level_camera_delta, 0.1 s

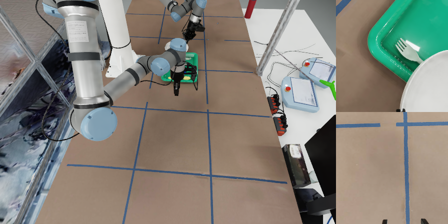R 37 823 745, 0 100 -1, -10 -1 -100, 47. L 129 901 1328, -30 93 -19, -79 -36 -50, 3. Camera 982, -1 81 59, 100 2 0

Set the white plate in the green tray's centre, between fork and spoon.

R500500500500500500499 L515479383499488501497
